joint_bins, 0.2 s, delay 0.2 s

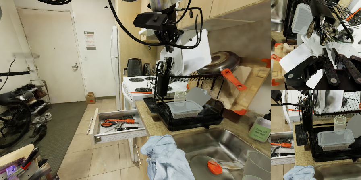R joints -10 11 -21 -82 30 122 -22, 684 -293 445, 61 5 -79, 21 95 22, 15. Camera 203 -505 432, 71 61 -35, 66 -75 1

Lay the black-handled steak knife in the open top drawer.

129 127 128 127 127 129 128 44
